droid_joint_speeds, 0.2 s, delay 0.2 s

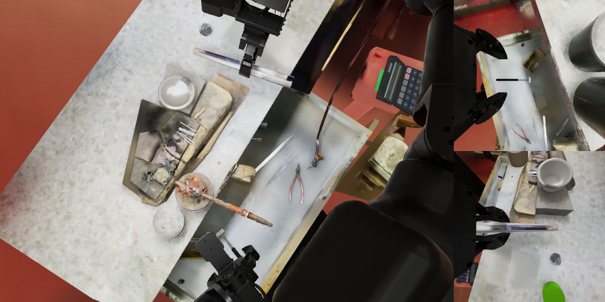R joints -79 -75 80 -94 -139 77 -44, 365 -349 71, 2 16 -99, 17 -97 -16, 28. L joints -55 52 -110 -141 114 9 80, 145 98 -65, 13 -5 -99, -34 -94 0, 90. Camera 212 8 875, 10 -17 -98, -86 -51 0

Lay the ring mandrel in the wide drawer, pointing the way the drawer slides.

[0.01, 0.00, -0.01, -0.01, 0.01, 0.00, 0.01, 1.00, 0.00, 0.00, 0.00, 0.00, 0.00, 0.00, 0.00, 0.14]
